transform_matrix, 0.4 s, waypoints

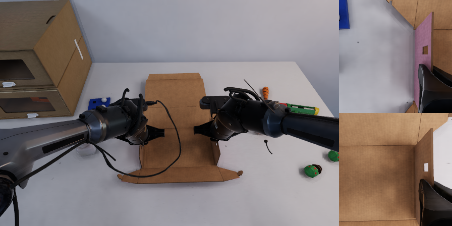R 364 -104 60, 37 0 -93, 2 -100 0, 2. L 355 122 59, 38 2 -93, 2 -100 -1, 2. Camera 10 31 575, 65 1 -76, -1 -100 -1
right matrix: 0.928 0.018 0.373 0.364 0.019 -1.000 0.002 -0.104 0.373 0.005 -0.928 0.060; gripper: 0.002
left matrix: 0.927 0.018 0.375 0.355 0.013 -1.000 0.015 0.122 0.376 -0.009 -0.927 0.059; gripper: 0.002

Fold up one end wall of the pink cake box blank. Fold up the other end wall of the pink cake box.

right matrix: 0.928 0.025 0.373 0.360 0.024 -1.000 0.006 -0.101 0.373 0.003 -0.928 0.064; gripper: 0.024
left matrix: 0.930 0.024 0.367 0.352 0.020 -1.000 0.015 0.123 0.368 -0.007 -0.930 0.063; gripper: 0.024
